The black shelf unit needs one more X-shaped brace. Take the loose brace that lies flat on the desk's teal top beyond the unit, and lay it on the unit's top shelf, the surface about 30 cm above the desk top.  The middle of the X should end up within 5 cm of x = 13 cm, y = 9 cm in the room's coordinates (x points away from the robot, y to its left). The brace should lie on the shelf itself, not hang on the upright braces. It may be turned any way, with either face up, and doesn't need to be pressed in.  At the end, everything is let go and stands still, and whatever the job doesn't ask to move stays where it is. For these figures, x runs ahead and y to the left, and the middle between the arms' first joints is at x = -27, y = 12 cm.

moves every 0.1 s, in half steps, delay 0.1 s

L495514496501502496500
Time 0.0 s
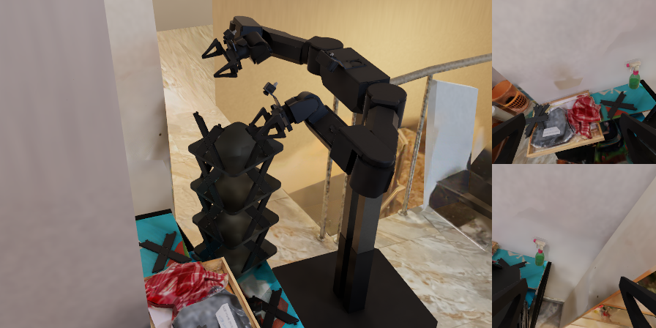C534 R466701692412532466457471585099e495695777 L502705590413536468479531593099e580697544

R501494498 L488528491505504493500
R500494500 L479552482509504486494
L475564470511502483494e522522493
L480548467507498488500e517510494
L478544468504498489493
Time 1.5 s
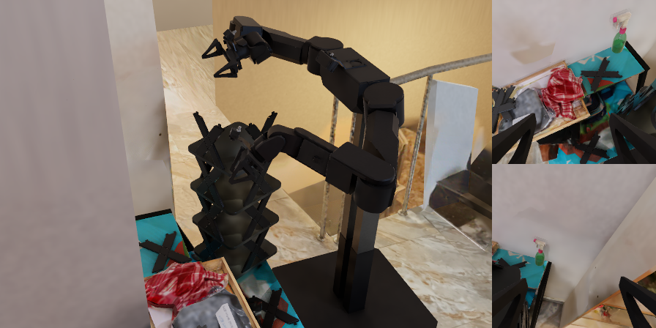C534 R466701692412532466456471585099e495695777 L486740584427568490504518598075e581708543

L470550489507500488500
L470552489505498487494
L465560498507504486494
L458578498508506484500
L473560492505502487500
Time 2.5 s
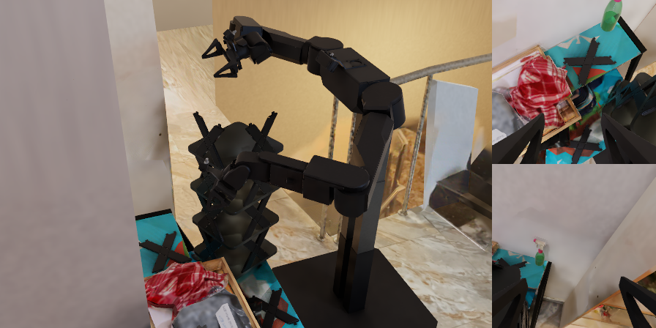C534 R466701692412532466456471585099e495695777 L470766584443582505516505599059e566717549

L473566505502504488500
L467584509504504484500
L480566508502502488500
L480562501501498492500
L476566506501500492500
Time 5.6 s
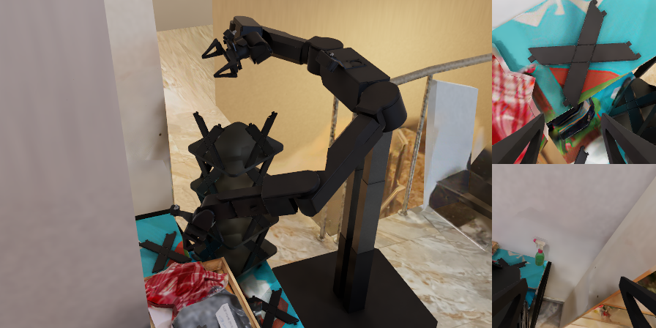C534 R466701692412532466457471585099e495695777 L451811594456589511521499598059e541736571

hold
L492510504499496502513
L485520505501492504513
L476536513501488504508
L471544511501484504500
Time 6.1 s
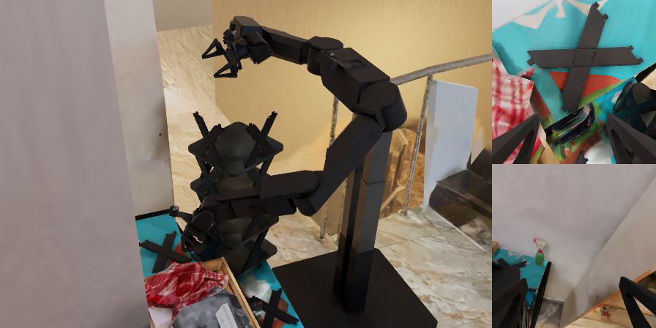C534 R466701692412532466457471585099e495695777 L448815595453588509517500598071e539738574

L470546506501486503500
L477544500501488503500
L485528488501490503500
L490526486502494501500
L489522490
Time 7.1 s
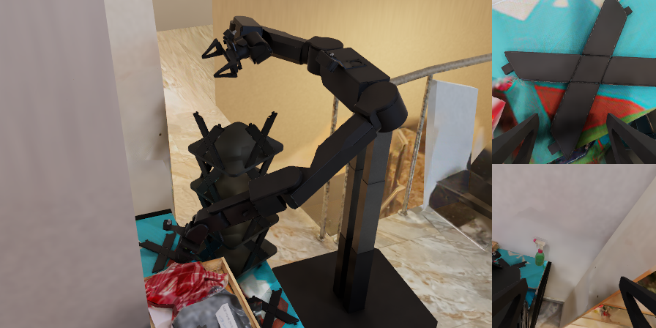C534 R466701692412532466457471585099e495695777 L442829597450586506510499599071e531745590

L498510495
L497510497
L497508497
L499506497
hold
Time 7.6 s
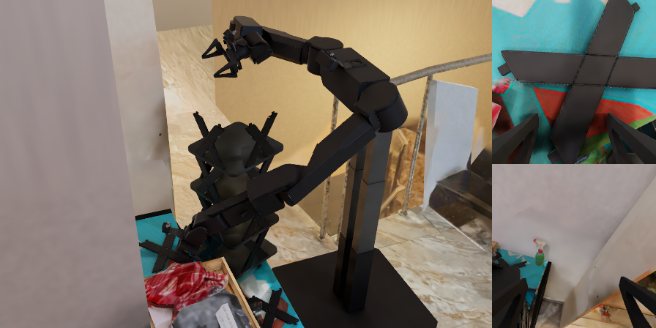C534 R466701692412532466457471585099e495695777 L441831597450586506510499599071e529745593

hold
hold
hold
L501502498500498500460
L500502500500498500460
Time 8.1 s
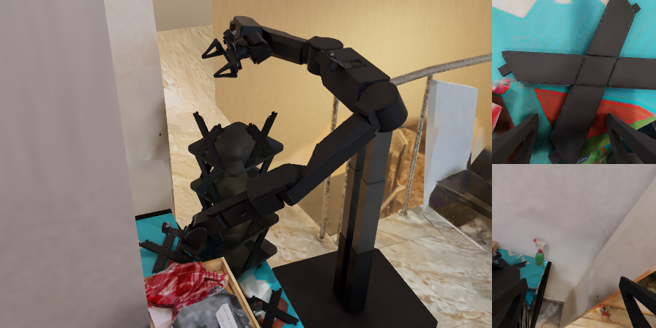C534 R466701692412532466457471585099e495695777 L441831597450586506510499599058e529745593

L502502501501498498460
L501502498501498498463
L501502498502498501471
L501502496500498500471
L503504497500498500471
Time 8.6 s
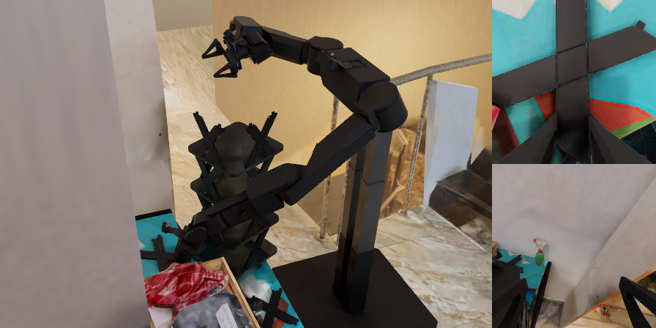C534 R466701692412532466457471585099e495695777 L441831597450586506510499599030e529745594

L503500503500502500490
L504496508501508498490
L505498517501516498490
L502496524500524500490
L501496522499524502490
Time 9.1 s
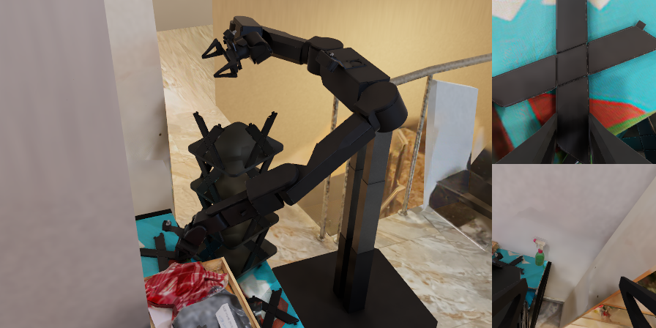C534 R466701692412532466457471585099e495695777 L441831600451587510519499598030e528745594

L499496525500524500490
L498496529500522500490
L495496532500518500490
L495492526500510500490
L494488521
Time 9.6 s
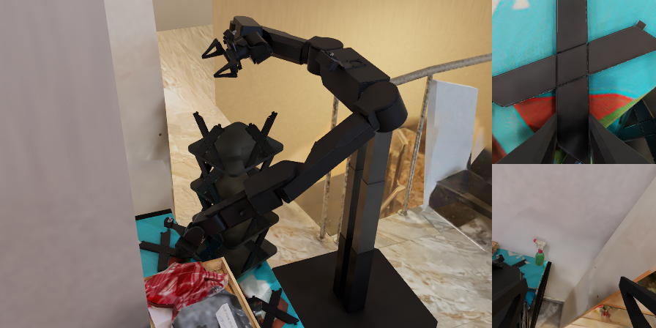C534 R466701692412532466457471585099e495695777 L442831602453587516532500595030e527744595

L494476523501506503490
L496466511
L498470499
L500482483
L496486488
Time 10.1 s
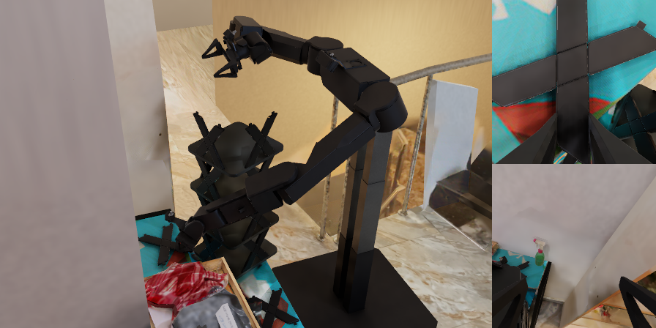C534 R466701692412532466457471585099e495695777 L442829607454587518535499594030e528744593

L495486492
L495486492
L495486492
L495486490
L495488490
L496492494
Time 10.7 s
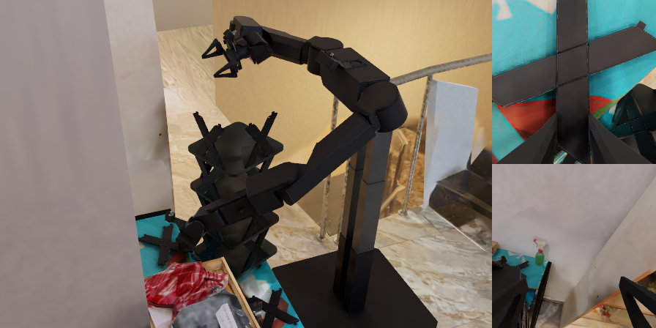C534 R466701692412532466457471585099e495695777 L442828605453587518535500594030e528743592

L498496499
hold
hold
hold
hold
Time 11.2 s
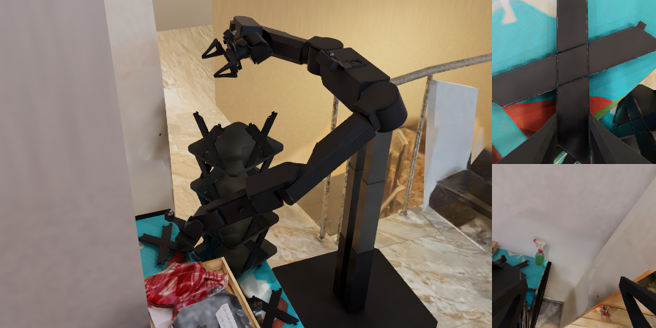C534 R466701692412532466457471585099e495695777 L442828606453586518535500594030e529742591

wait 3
L500484500
L503468499498502499490
L505438493495510502490
L506416489492518505490
L514404480485528505490
L519404471477536504490
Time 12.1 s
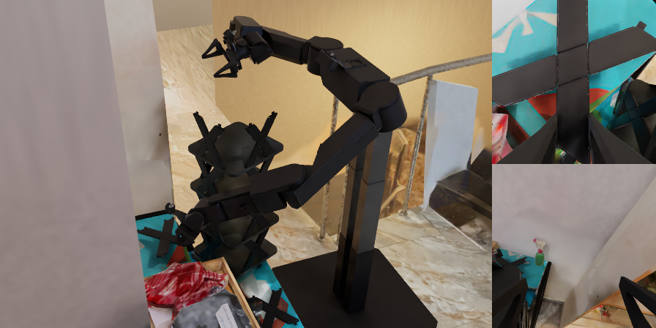C534 R466701692412532466457471585099e495695777 L444813601454587516542505591030e533735580

L521412467475538504490
L521422465475536504490
L521432465476536502490
L520436463474536501490
L515436459474534501490
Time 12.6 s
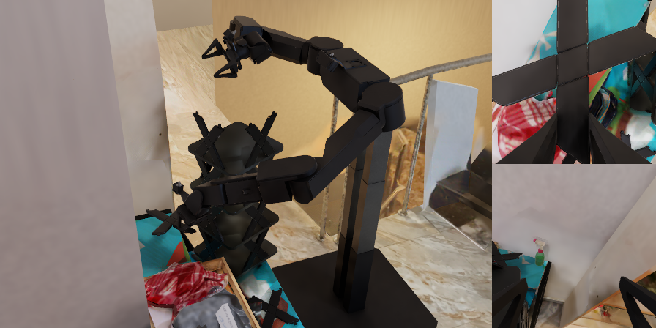C534 R466701692412532466457471585099e495695777 L449792591456589512568524569030e538718569

L516436461476534502490
L512436462476534502490
L513436464477534500490
L508434467477534500490
L505432468476534502490
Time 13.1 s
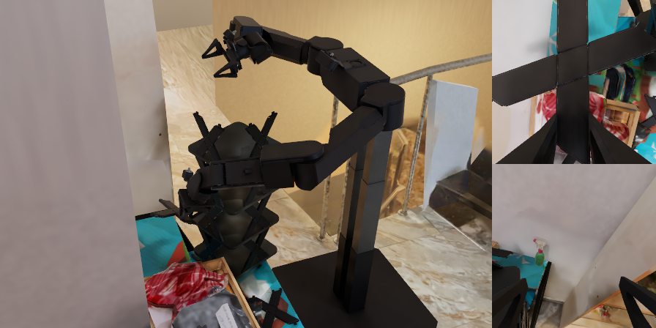C534 R466701692412532466457471585099e495695777 L452775584457590510585536538030e540703566

L503432469476532502490
L503434474477532500490
L502434477477532500490
L501434485478534501490
L503436492478534503490
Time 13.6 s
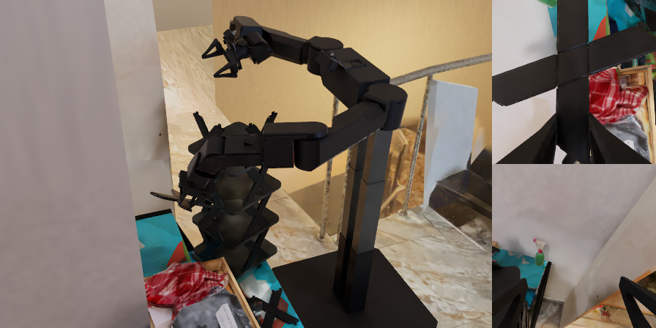C534 R466701692412532466457471585099e495695777 L452757577457590505590543503030e542688567

L504438501476536502490
L509442503477538500490
L510442502477536500490
L512444502477536500490
L512446502476536502490
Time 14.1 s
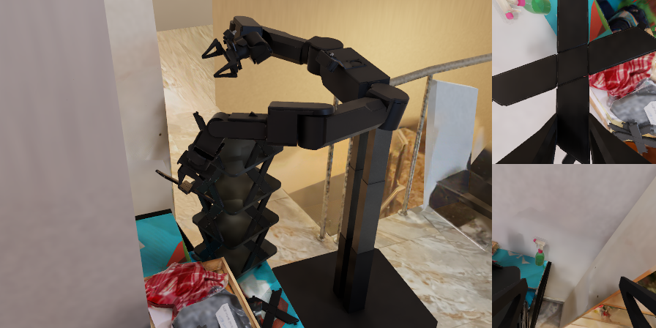C534 R466701692412532466457471585099e495695777 L454740576455589503584543467030e546675569

L516450504476536502490
L520450503477536500490
L522450497477534500490
L520450497478532501490e530472494
L522452504478534501490e531478490
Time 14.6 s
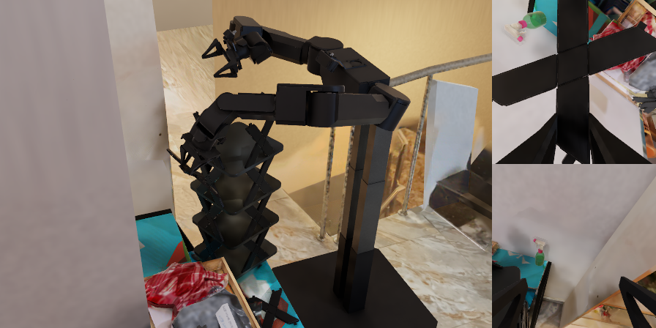C534 R466701692412532466457471585099e495695777 L457725576453588498567534434030e552663571

L519452518484534503490
L518444521480536503490
L518442520478536503490
L520454516478534503490e528484493
L522458516478532501490e528492487
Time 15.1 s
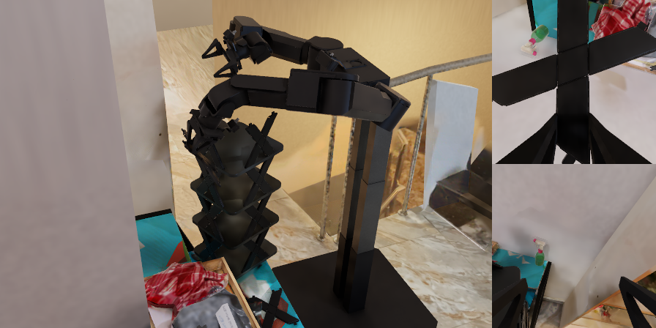C534 R466701692412532466457471585099e495695777 L460712581450587500542525413030e559656571

L520456533487534502490
L517450540482536504490
L515448535481532506490
L516462527484526503490
L511480517489518500490e510504491
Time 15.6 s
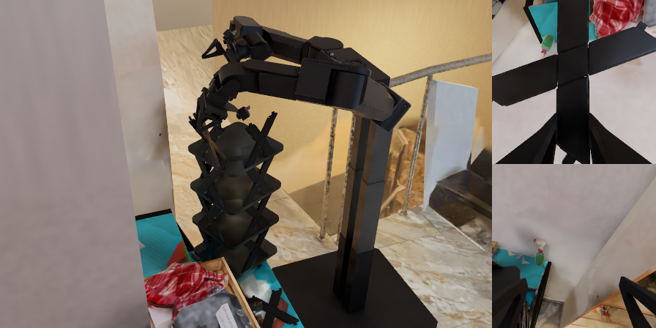C534 R466701692412532466457471585099e495695777 L465699590447585504511511401030e565652570

L509486510491512501490e505512487
L504494508499508502490
L500514500
L499516497
L497514497
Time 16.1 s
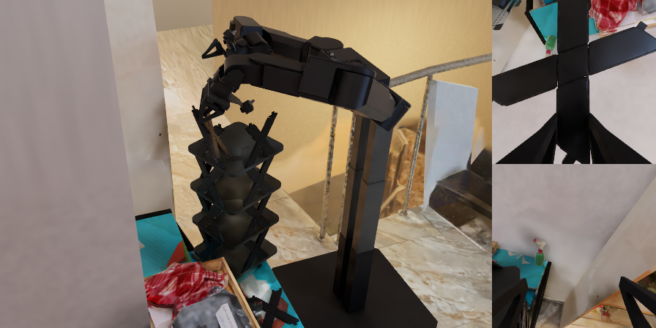C534 R466701692412532466457471585099e495695777 L467695592446584504505507400030e567652569

L497512497
L497512497
L499508497
L498504499
hold
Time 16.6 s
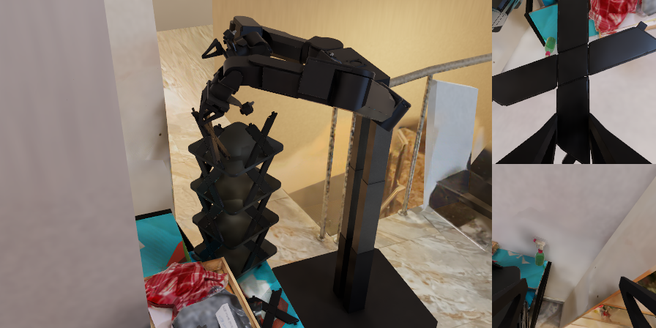C534 R466701692412532466457471585099e495695777 L466696591447585504505507400030e567652569

hold
L502494507497504501490
L505486515494510500490
L511474528491520501490
L512466536488526504490
L519452547483532506490
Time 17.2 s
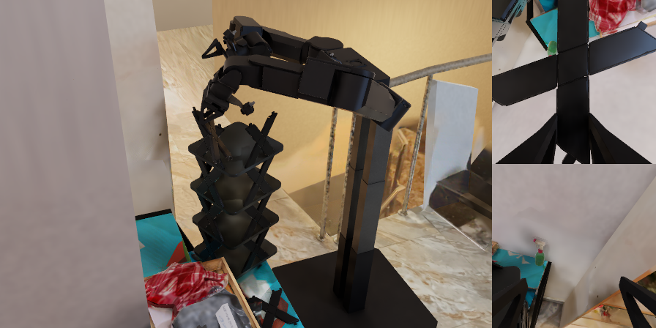C534 R466701692412532466457471585099e495695777 L468696595448585505493502400030e568652569

L522444557482536508490
L524446562483536506490
L525454560481536506490
L523456566480536508490
L524458573481538506490
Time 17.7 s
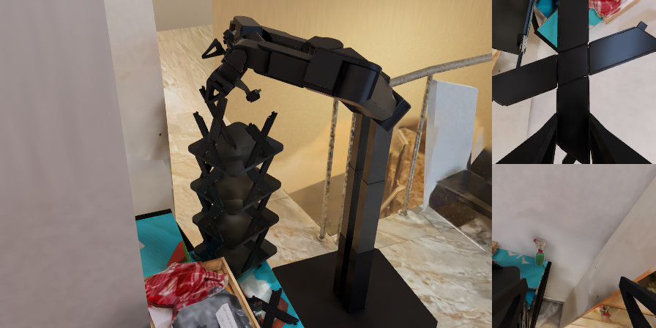C534 R466701692412532466457471585099e495695777 L473685606446584509464487408030e571648571

L526462575479538505490
L524464573481538506490
L528468576481538506490
L528470576481536506490
L532476580479538505490
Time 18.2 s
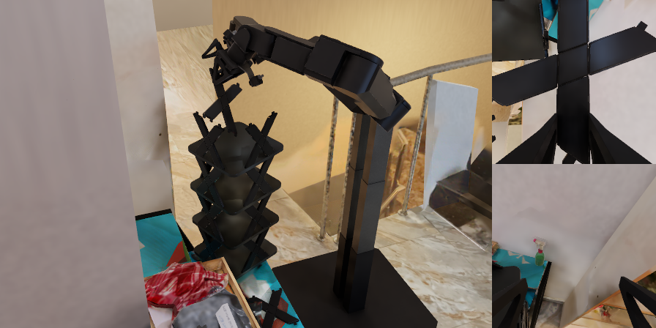C534 R466701692412532466457471585099e495695777 L479679621447584514438473427030e572644575

L532478582479540505490
L534484583480538503490
L532486582482538504490
L536492581479538505490
L535496579479538505490e494474538
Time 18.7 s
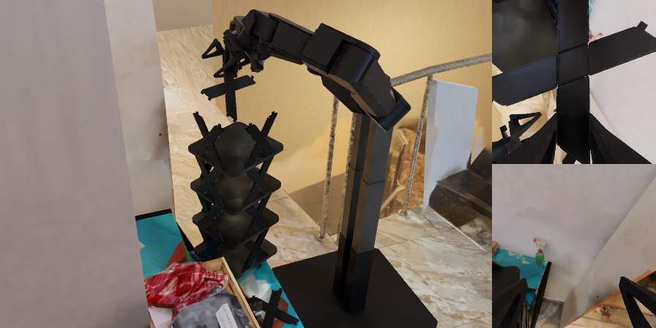C534 R466701692412532466457471585099e495695777 L486676637450585518419461455030e570641580

L536504581480540503490
L535508579480538503490
L535518574480538503490
L533524572480538503490
L532536569480538501490
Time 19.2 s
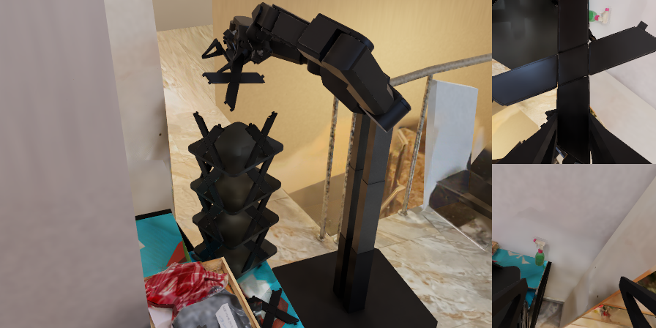C534 R466701692412532466457471585099e495695777 L494679653453586519412454490030e566638586

L529544566480538503490
L526558556478538503490
L525570549478536501490
L523578542477534498490
L522580538477534500490e461508531
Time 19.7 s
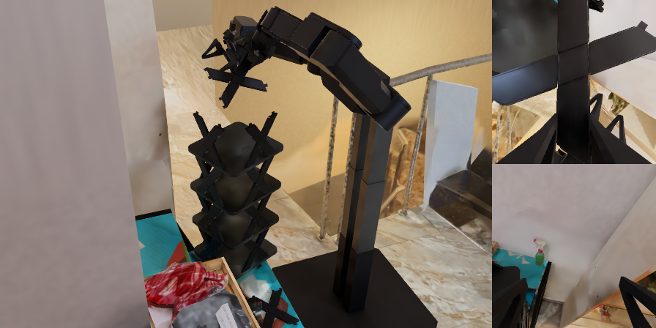C534 R466701692412532466457471585099e495695777 L498691663454587517416451525030e560639591

L515556529485524499490
L517560519482522498490
L508570514478524503490
L515568518482520496490
L518570515479520494490
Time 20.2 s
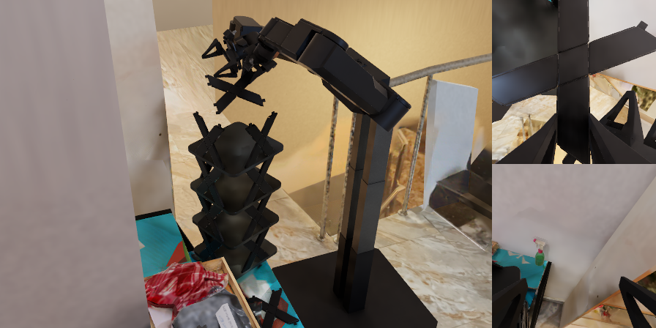C534 R466701692412532466457471585099e495695777 L499705667455588513424455547030e552642595

L511572506475522499490
L512568509480518497490
L516574504477518494490
L510574497468520499490
L512562502476514496490
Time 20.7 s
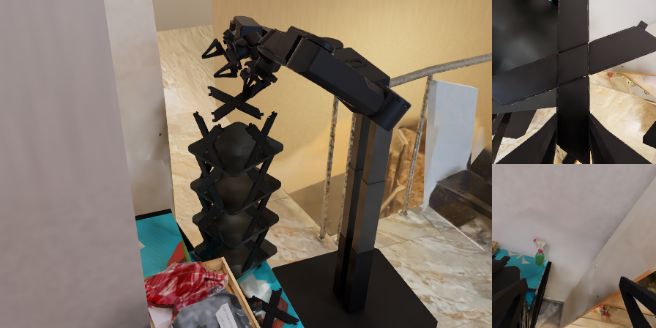C534 R466701692412532466457471585099e495695777 L499718667454589503434464566030e544646601

L515568501473514492490
L507570492467516497490
L508558496476512496490
L512562496477512494490
L507564486470512495490
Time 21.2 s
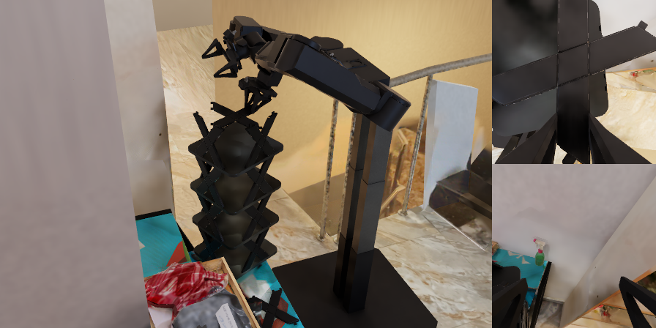C534 R466701692412532466457471585099e495695777 L500731667456589491440478577030e537649609

L512566491473510492490
L510560495481508495490
L503548491484506498490
L508552490485506495490
L508544495487506495490e470536517
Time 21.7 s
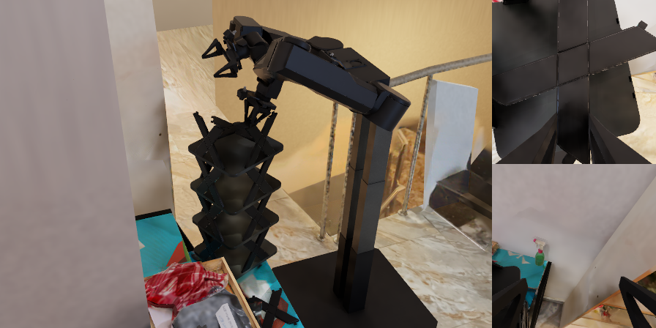C534 R466701692412532466457471585099e495695777 L501744664457588479445493583030e531654616

L508530496491502497490e476532506
L508526501495502496490
L506520502
L506520502
L504524499e482532498
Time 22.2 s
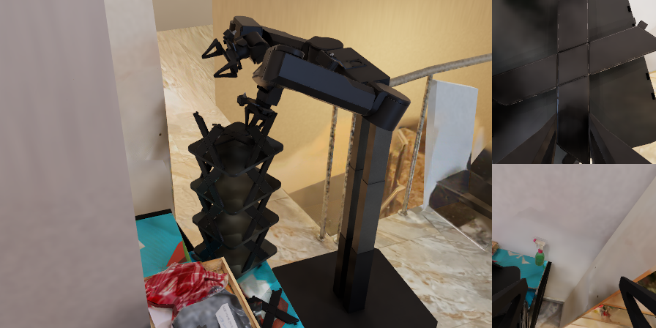C534 R466701692412532466457471585099e495695777 L501749663458587476446497584030e527660617

L503524497e480534497
L508526501498500495490
L503510503
L500506500
Le497506503
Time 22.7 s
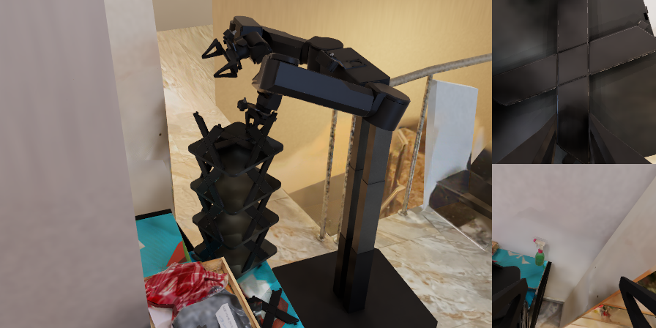C534 R466701692412532466457471585099e495695777 L501752662458587475446499584030e525664616

L504504501
L505506504
L503502503
hold
hold
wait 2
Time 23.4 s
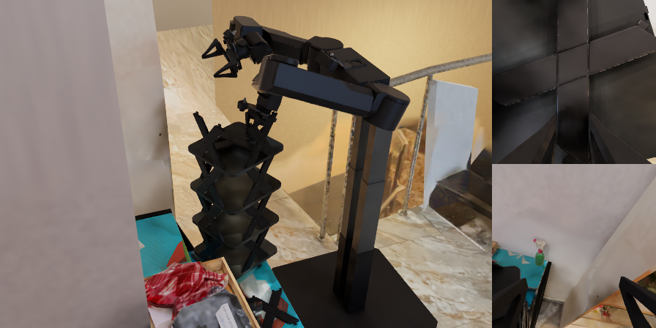C534 R466701692412532466457471585099e495695777 L501753662458587474447499585030e524665616

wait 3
L498502499
L498506499
L498506499
L500508500
L500508500500500500524
L501506498500500500524
L501506498501500498522
L501506498501500498505
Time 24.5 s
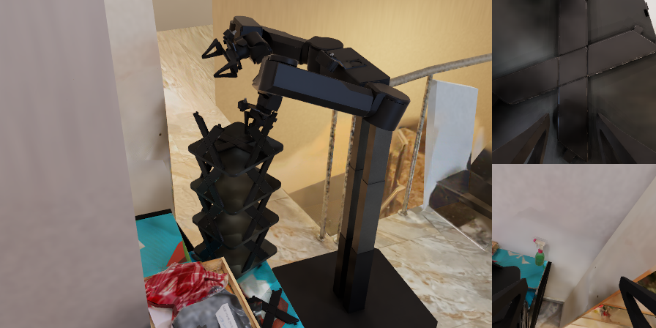C534 R466701692412532466457471585099e495695777 L502753663458587474447500585052e524665617

L499504497
L499502497
hold
L499492497
L501482498
L504462501
L507446505
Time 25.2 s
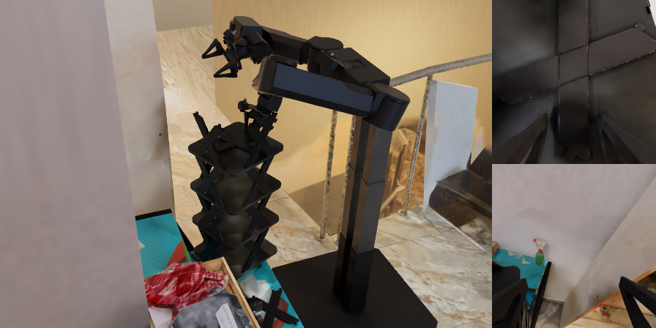C534 R466701692412532466457471585099e495695777 L502753662459587474447501585052e524665617

L503428510
L505426508
L506434507
L502438505
L501452503
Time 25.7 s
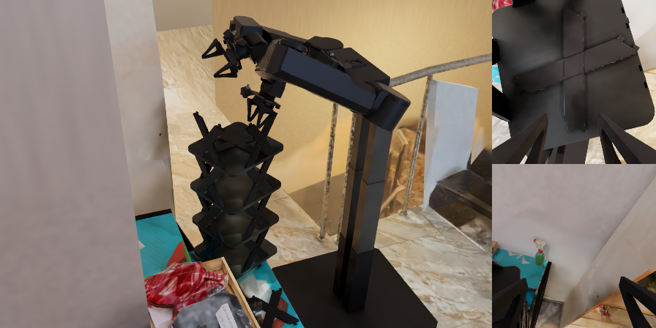C534 R466701692412532466457471585099e495695777 L505740664459587473448502585052e530655618

L497460501
L500474500
L498482499
L498486499
L498486499
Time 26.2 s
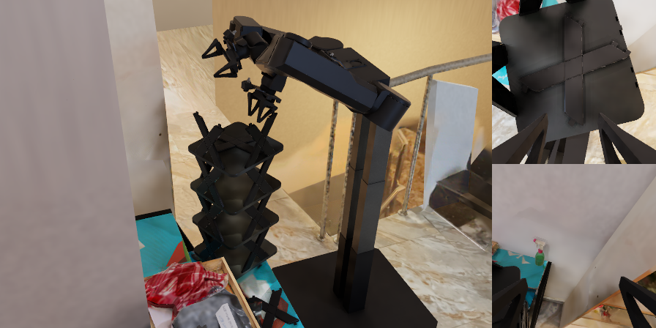C534 R466701692412532466457471585099e495695777 L505736664458587473448501585052e533651618

L498486499
L500486500
L498490499
L500494500
hold
hold
